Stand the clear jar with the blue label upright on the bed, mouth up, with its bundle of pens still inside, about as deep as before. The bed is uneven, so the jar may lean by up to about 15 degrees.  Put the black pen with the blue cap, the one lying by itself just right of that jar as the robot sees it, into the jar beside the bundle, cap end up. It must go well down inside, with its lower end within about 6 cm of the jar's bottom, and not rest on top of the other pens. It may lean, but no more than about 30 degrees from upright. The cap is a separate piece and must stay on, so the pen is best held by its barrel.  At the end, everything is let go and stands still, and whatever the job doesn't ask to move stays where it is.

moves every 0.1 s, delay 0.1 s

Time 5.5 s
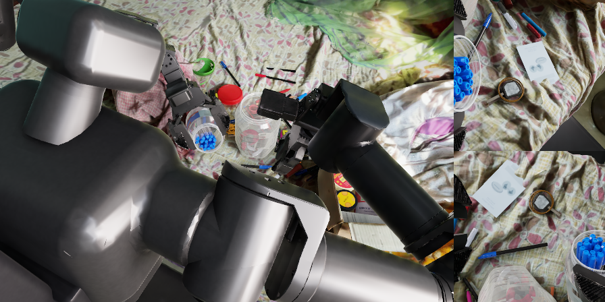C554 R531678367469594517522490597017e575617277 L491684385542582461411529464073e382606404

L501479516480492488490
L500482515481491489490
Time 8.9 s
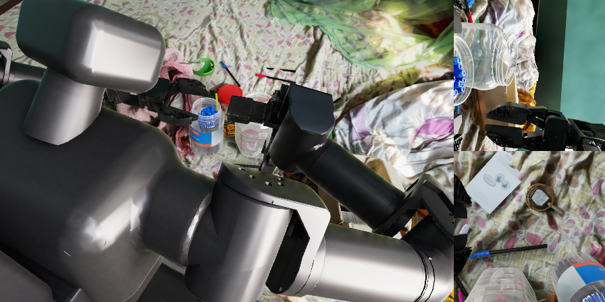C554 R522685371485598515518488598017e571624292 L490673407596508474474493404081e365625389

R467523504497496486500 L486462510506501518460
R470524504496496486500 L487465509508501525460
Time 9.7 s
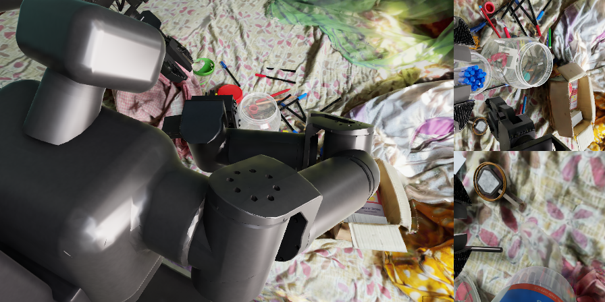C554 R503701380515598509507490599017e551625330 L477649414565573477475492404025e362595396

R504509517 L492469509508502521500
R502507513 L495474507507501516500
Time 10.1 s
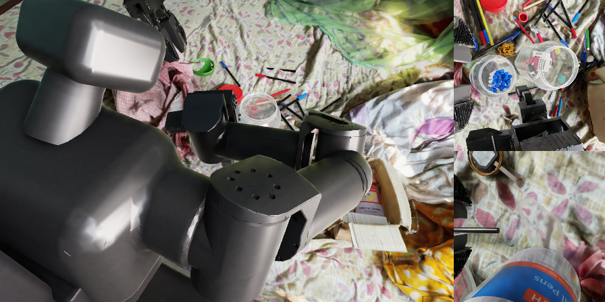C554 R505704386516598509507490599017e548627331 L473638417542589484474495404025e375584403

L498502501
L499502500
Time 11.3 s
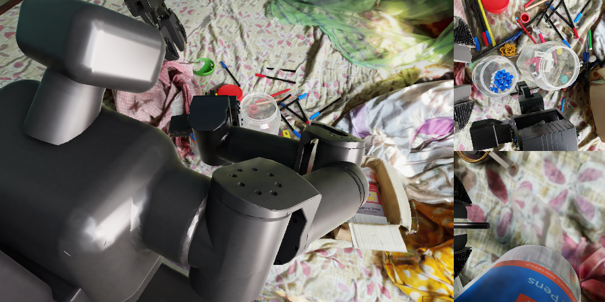C554 R505711388513599509506490599017e548631328 L473637417541590484474494404025e376583403

R501504500500500500483
R501502499500500500483
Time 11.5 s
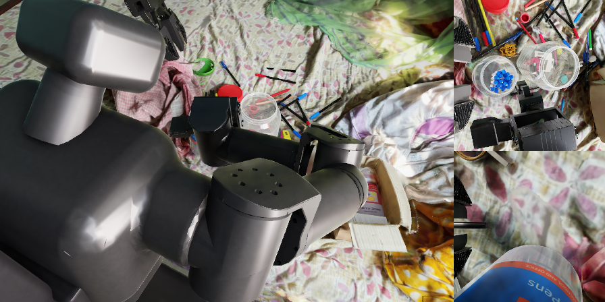C554 R505712389513599510507489599014e548632328 L473637417541590484474494404025e376583403

R501502498500500500489
R501502498500500500493
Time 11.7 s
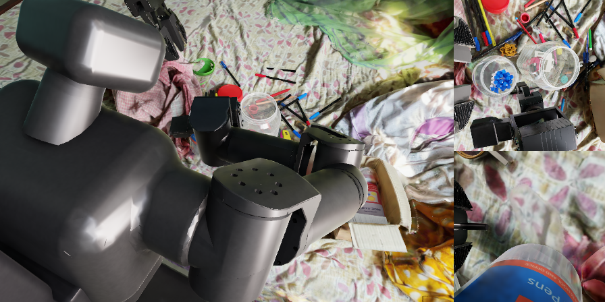C554 R505712389513599510507489599007e548632328 L473637417541590484474494404025e376583403

R501502497499500500493
R501502497499501500493
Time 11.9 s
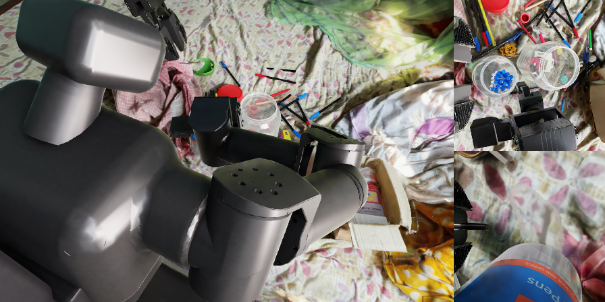C554 R505712389513599510506489599007e548632328 L473637417541590484474494404025e376583403

R501502497
R501502497
R501502497
R501502497
R501502497
R501502497
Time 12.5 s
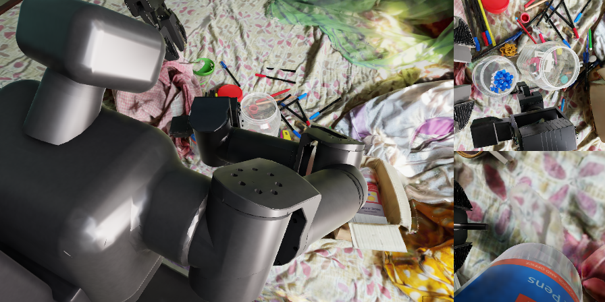C554 R505712389513599510507489599007e548632328 L473637417541590484474494404025e376583403

R501502498
R501502498
R501502498
R500490495501500499493
R499478492
R497468498514498496493
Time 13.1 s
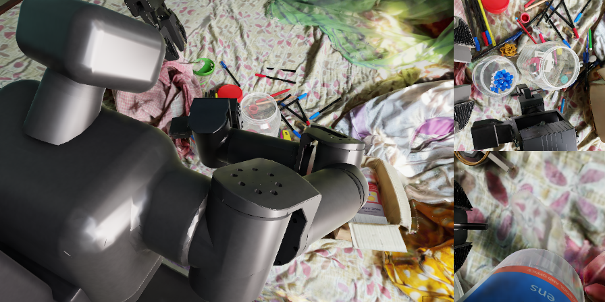C554 R505710386513599509508490599007e548631328 L473637417541590484474494404025e376583403

R497465502526498493493
R492469494526497492493
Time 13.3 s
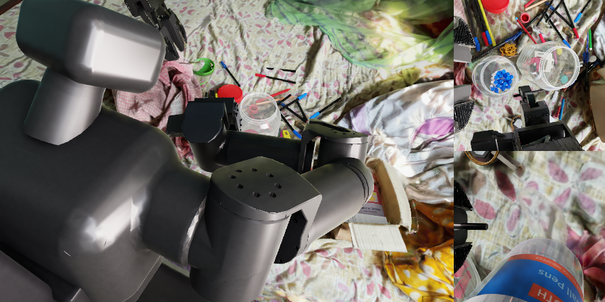C554 R505703388518596523507475597007e549629328 L473637417541590484474494404025e376583403

R490469494525496491493
R490468496529496489493e476585415
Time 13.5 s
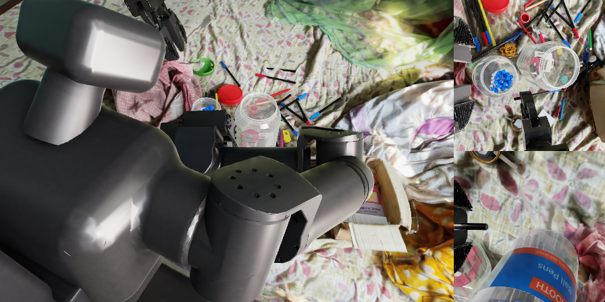C554 R504697388521590538504461592007e549631327 L473637417541590484474494404025e376583403

R490465494532496486493e472585409
R497463491532499482493e471569415
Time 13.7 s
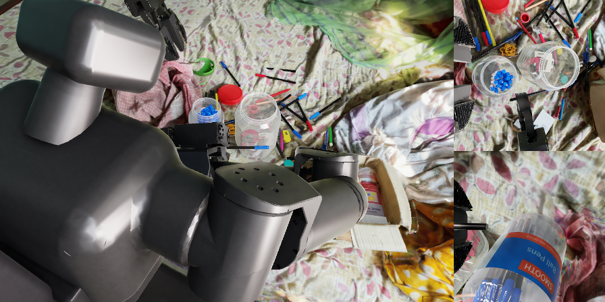C554 R499692389521582553497446584007e547640319 L473637417541590484474494404025e376583403

R502462491532499479493e474548431
R495467494528496479493e480529450
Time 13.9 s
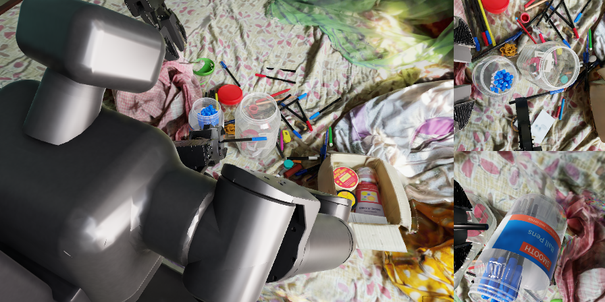C554 R498683389528564571488429569007e542652306 L473637417541590484474494404025e376583403

R489478498520493483493
R489476507519491482493
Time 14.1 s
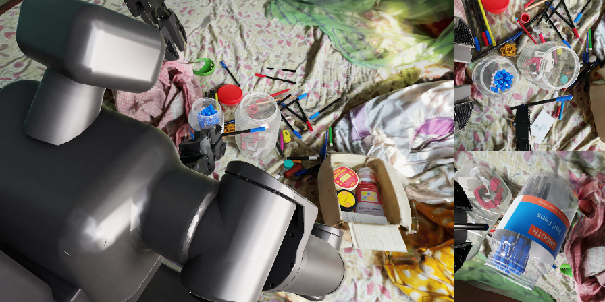C554 R497677388533545583475420554007e538657297 L473637417541590484474494404025e376583403

R489477509518490481493e501501491
R488479512516489479493e505498494
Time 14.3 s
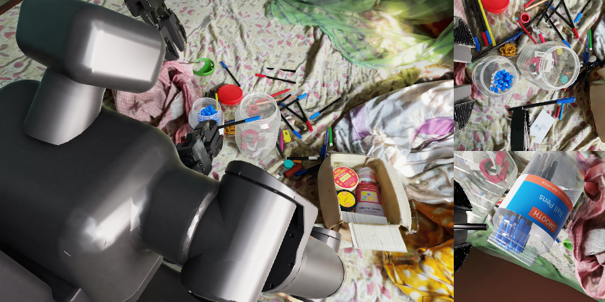C554 R494672390532529590461417540007e538658295 L473637417541590484474494404025e376583403

R489481512514489478493
R490483515512488477493
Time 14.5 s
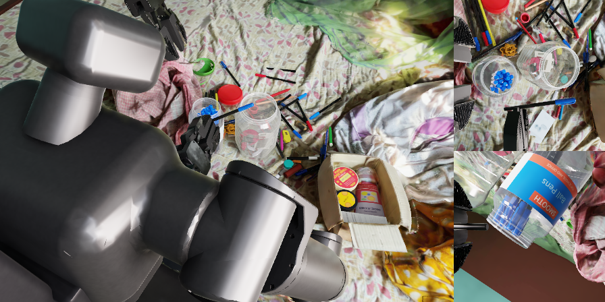C554 R491668392528514595446420528007e539657294 L473637417541590484474494404025e376583403

R490484518511487476493
R491487520510487475493
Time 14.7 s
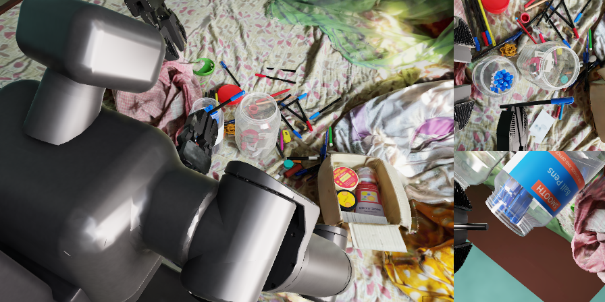C554 R488665395520503598432429516007e542655296 L473637417541590484474494404025e376583403

R492489520508488474494
R495493522505488474494e522481509
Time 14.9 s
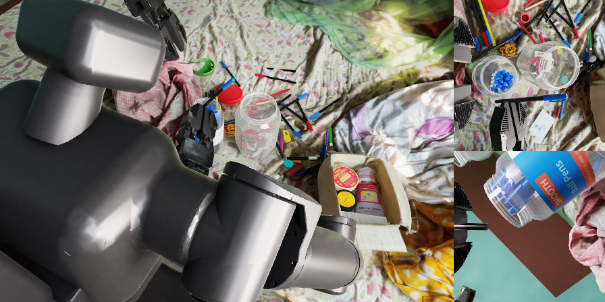C554 R486663399511494599419441505007e546652299 L473637417541590484474494404025e376583403

R495494523504488474493e522479508
R498498524503490473494
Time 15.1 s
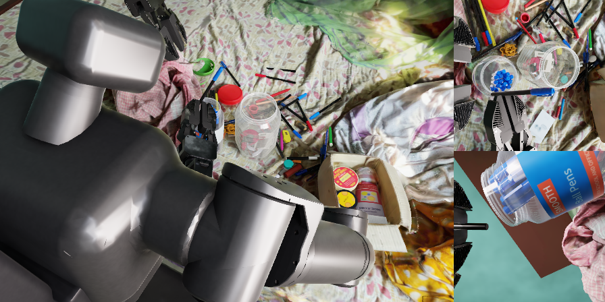C554 R484663403500490600409458496007e551648301 L473637417541590484474494404025e376583403

R498499526502491473494
R501502522501493477494
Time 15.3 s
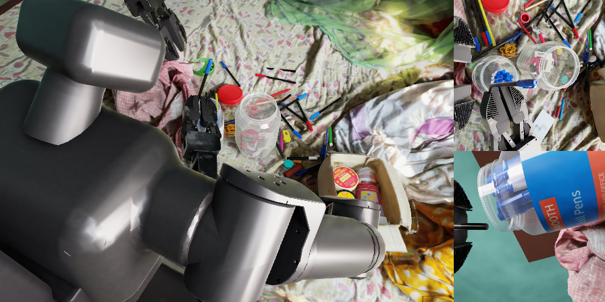C554 R484663408491490599404476489007e554643303 L473637417541590484474494404025e376583403

R502500517501495483494
R501500509500497491494
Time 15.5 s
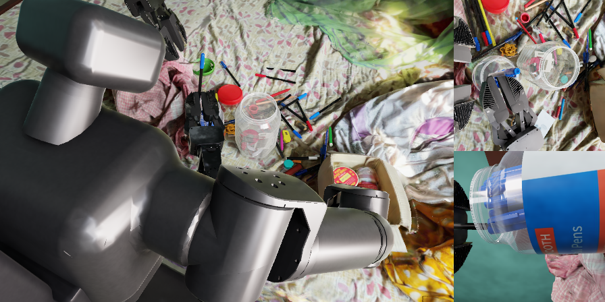C554 R484664412485492599402490484007e557639306 L473637417541590484474494404025e376583403

R501498504501499497494
R500497501
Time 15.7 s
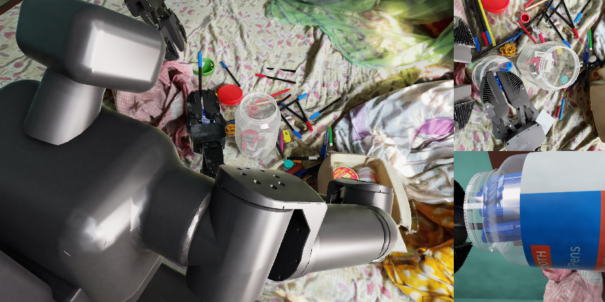C554 R484664414484493598402495483007e558638307 L473637417541590484474494404025e376583403

R499497500
R498497500
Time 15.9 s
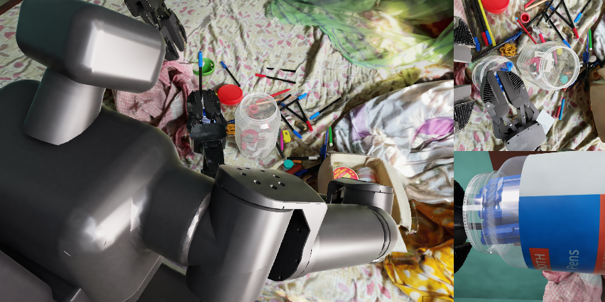C554 R484665414484493598402495483007e558638307 L473637417541590484474494404025e376583403

R498497500
R498497500
R498497500
R498497500
R499497500
R499498500
R499498501
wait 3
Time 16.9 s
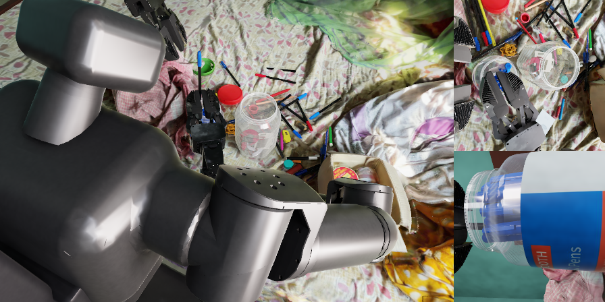C554 R484664414483492598402495483007e558638307 L473637417541590484474494404025e376583403

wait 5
L510500500
L520500499498500501500
L526500497497501501500
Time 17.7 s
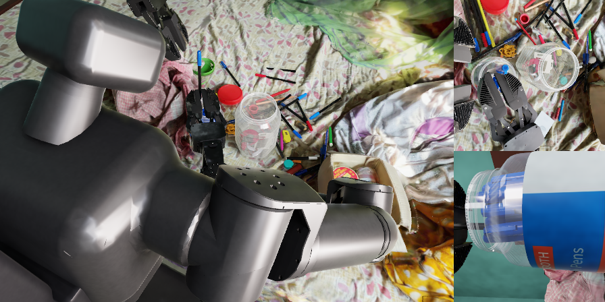C554 R484664414483492598402495483007e558638307 L475638417540590484475494403025e379583404

L526500498497500501500
L519500498
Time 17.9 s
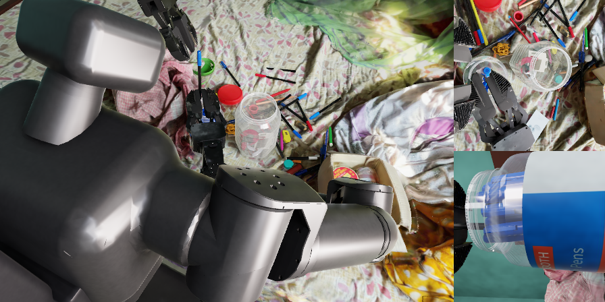C554 R484664414483492598402495483007e558638307 L480638416539590482474492404025e384583405

L514499497e512492502
L507500498500500500475e504491500
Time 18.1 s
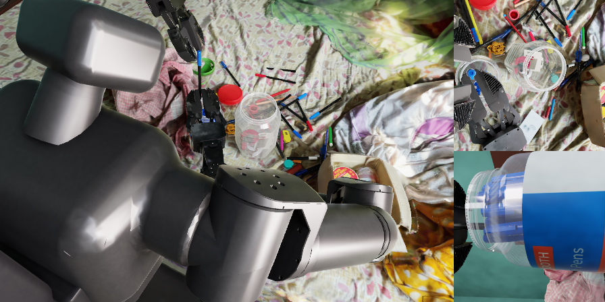C554 R484664414483492598402495483007e558638307 L484638416539590481475491404025e388583406

L502500500501500500475
L500500501500500500484
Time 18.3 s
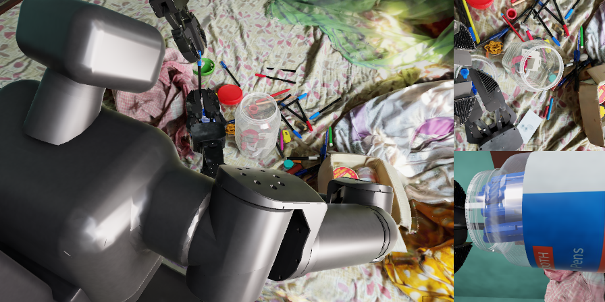C554 R484664414483492598402495483007e558638307 L485638416539590481475491404013e389581406

L500499500500501500493
L500499500500500500493
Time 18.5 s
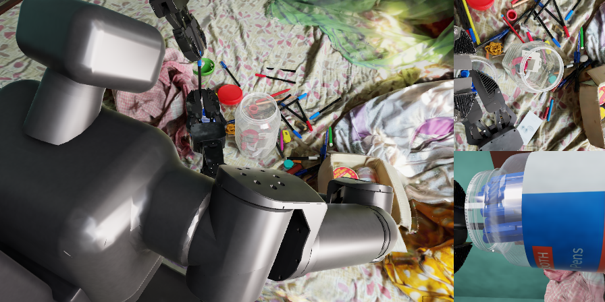C554 R484664414483492598402495483007e558638307 L485638416539590481474491404008e389581406

L500499499500500500493
L500499499
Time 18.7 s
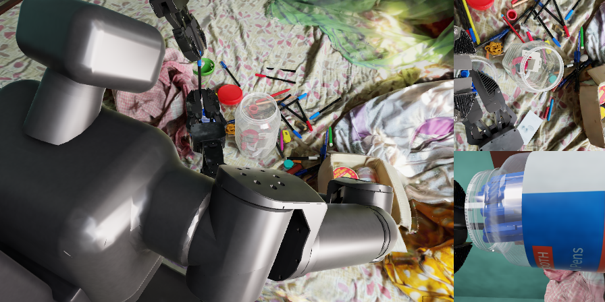C554 R484664414483492598402495483007e558638307 L485638416539590481474491404008e389581406

R501500499500500500514 L500500500
R501500499500500500514
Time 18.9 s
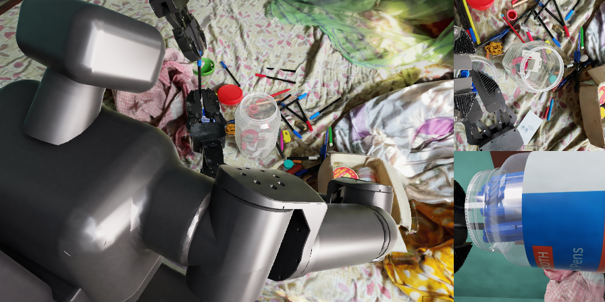C554 R484664414483492598402495483007e558638307 L485638416539590481475491404008e389581406

R501500496500500500511 L500501499
R502500492500500500505
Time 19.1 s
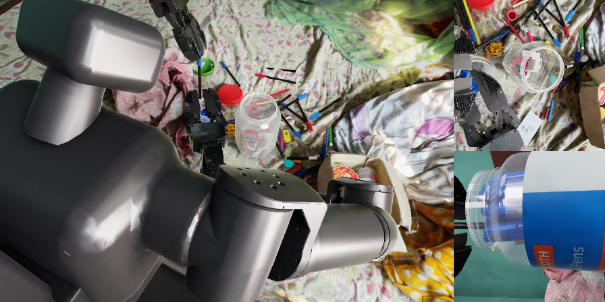C554 R484664414483492598402496483016e558638307 L485638416539590481475491404008e389581406

R505501481499500500532 L502512497501500501493
R508501471499500500531 L503523496502500501493e502503501
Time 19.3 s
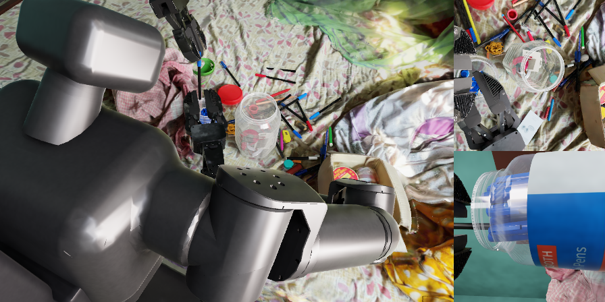C554 R484663412483491598402496483022e559637306 L485639416539590482475492404008e389581406

R513499466499500500523 L501534493e499510501
R517496465499500501509 L498540495
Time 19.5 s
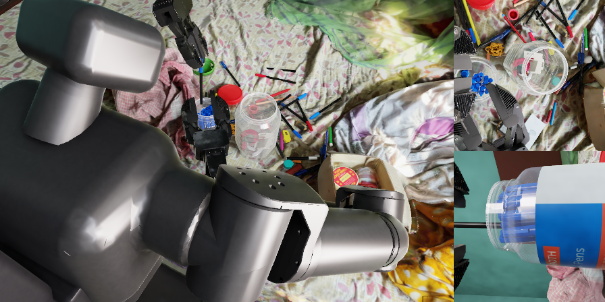C554 R486663406483492598402496483044e562636302 L486645415538591483475493403008e389583406

R519493465 L497544495
R519493465 L497544495
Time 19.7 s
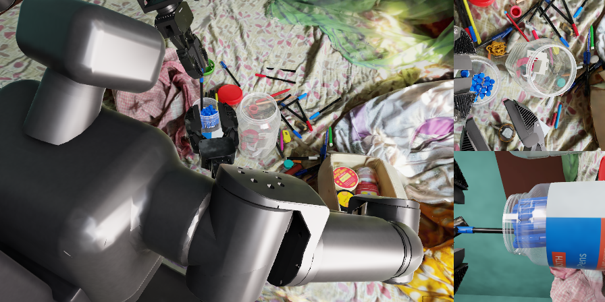C554 R490661399483492598402496483049e565633296 L486653414538591483475493403008e388587407

R515495471 L498543495
R511497477e507492474 L497543495
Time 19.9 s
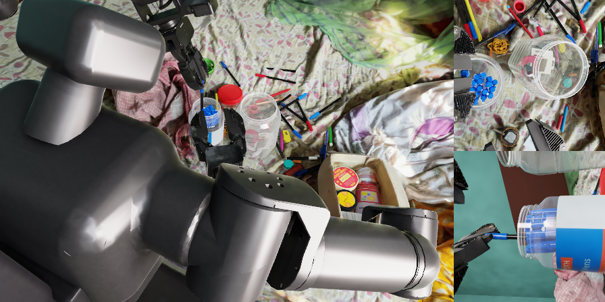C554 R494659392483492598402496483049e568630290 L485662414538591483475493403008e388591407

R505498487e503497483 L498532496
R503500495 L498521497
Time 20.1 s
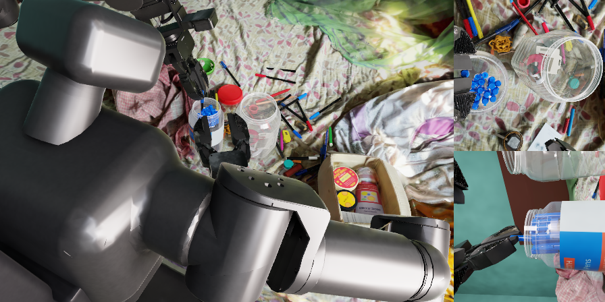C554 R495659388483492598402496482049e569629286 L485670413538591483475493404008e387594406

R500500499 L500508500
R501502499 L500503500
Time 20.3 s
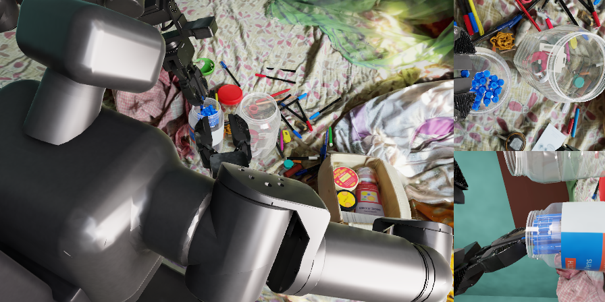C554 R496658388483492598402495483049e569629285 L485673412538591483474492404008e387596406

R501502499
hold
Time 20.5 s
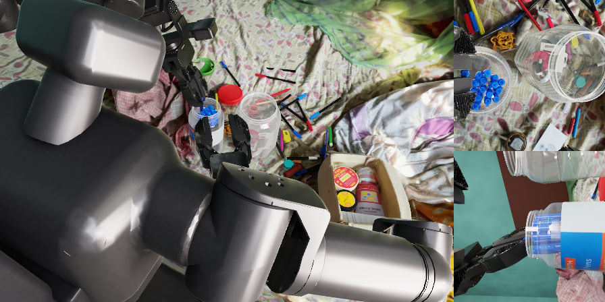C554 R496659388483492598402495483049e569629285 L485673412538591483474492404008e387596406

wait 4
L500499501500500500517
L500499501500500500517
L500496500500500500514
